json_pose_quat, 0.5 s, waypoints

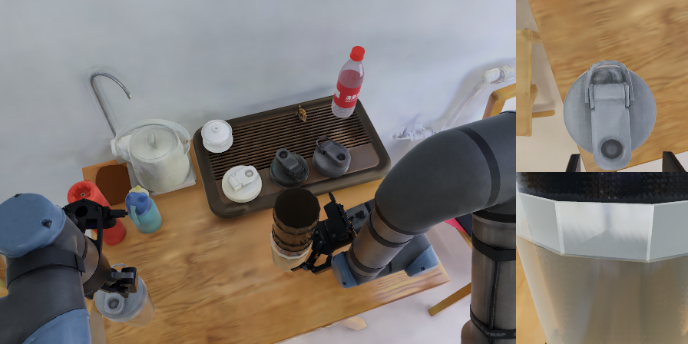R 366 -182 27, 1 94 -34, 100 -1 0, 78. L 331 179 254, 0 0 -100, -28 -96 0, 59. Camera 70 -12 1007, 47 -16 -87, -32 -95 0
{"right": {"position": [0.366, -0.182, 0.027], "rotation": [0.404, -0.582, -0.576, -0.408], "gripper": 0.078}, "left": {"position": [0.331, 0.179, 0.254], "rotation": [0.000, 0.990, -0.143, -0.001], "gripper": 0.059}}

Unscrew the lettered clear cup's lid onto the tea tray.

{"right": {"rotation": [0.403, -0.582, -0.576, -0.408], "gripper": 0.038}, "left": {"position": [0.350, 0.180, 0.200], "rotation": [0.001, 0.992, -0.124, -0.004], "gripper": 0.058}}
